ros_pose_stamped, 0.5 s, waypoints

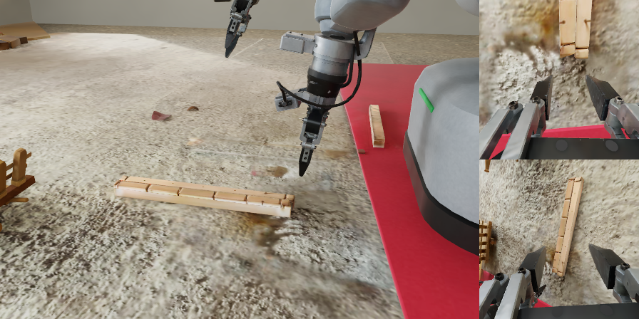R 446 -100 288, 21 54 -81, 22 -84 -50, 53. L 250 78 96, 17 -1 -99, -2 -100 0, 39. Camera 194 851 420, 21 -90 -37, -97 -23 0
right_pose: {position: {x: 0.4461, y: -0.0995, z: 0.2885}, orientation: {x: -0.949, y: -0.079, z: -0.135, w: 0.274}}
right_gripper: {position: 0.0534}
left_pose: {position: {x: 0.2501, y: 0.0783, z: 0.0963}, orientation: {x: 0.996, y: -0.010, z: 0.086, w: 0.002}}
left_gripper: {position: 0.0392}

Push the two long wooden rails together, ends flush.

finished: true
